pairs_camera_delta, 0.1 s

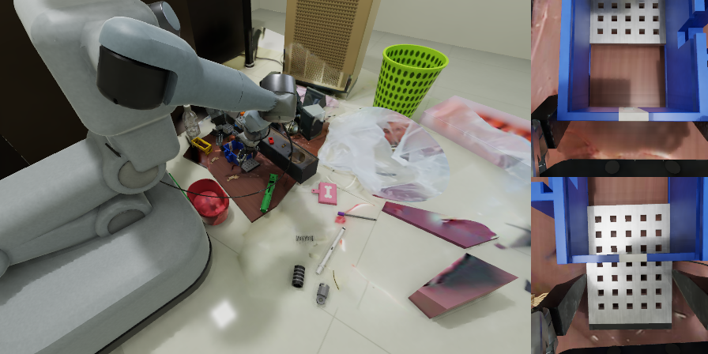R -91 -74 1258, -16 53 83, 72 -52 47, 83. L -167 -135 1316, 36 86 35, -73 50 -47, 88. Camera 893, 0 -68 -74

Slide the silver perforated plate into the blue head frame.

R: position x=+2 y=+0 z=+0 grip=+12 | L: position x=+3 y=+0 z=-2 rotation rx=-0.1 ry=+0.2 rz=-0.3 grip=-41
